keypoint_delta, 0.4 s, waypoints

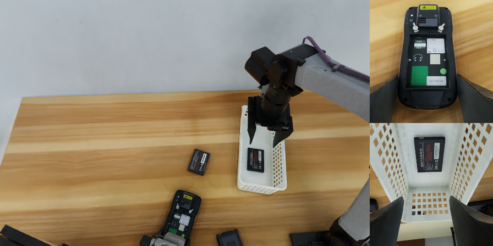R 238 615 336, 3 100 -5, 99 -4 -15, 60. L 4 706 99, 32 30 90, 94 -2 -33, 72. Camera 725, 4 85 53, 100 -4 0

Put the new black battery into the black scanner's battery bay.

R438478495490498511499502509 L495503502458503515536500487
